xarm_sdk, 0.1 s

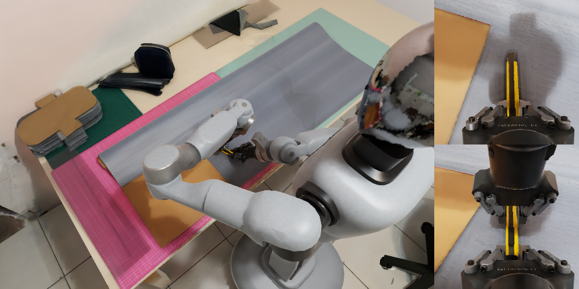R 399 6 16, 67 22 -71, 31 -95 0, 21. L 442 20 18, 22 7 -97, 29 -96 0, 19. Camera -2 428 1053, 39 -34 -86, -65 -76 0
right.set_servo_cartesian([398.7, 6.2, 16.5, 179.9, -45.1, 18.1])
right.set_gripper_position(177)
left.set_servo_cartesian([442.4, 20.0, 17.7, -179.8, -13.3, 17.1])
left.set_gripper_position(161)

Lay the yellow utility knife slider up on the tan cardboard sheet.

right.set_servo_cartesian([398.7, 6.0, 16.5, 179.8, -45.1, 18.1])
right.set_gripper_position(347)
left.set_servo_cartesian([447.1, 22.6, 18.6, -179.9, -14.0, 17.6])
left.set_gripper_position(0)
